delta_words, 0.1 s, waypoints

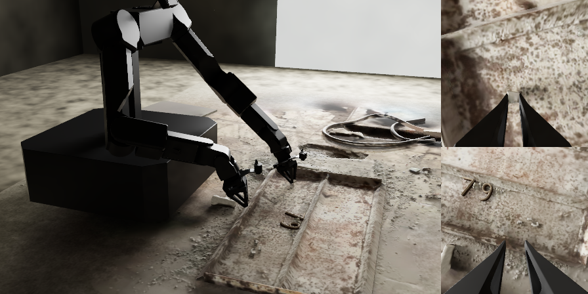R 79 732 1487, 45 89 -4, -8 0 -100, 32. L 298 856 1944, 36 90 -24, -57 1 -82, 18. Camera 879, 0 34 94, 100 0 0

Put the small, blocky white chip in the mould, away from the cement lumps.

R right 1 tipaway 0 open 1 L right 9 up 3 near 3 tipnear 1 ccw 1 close 18
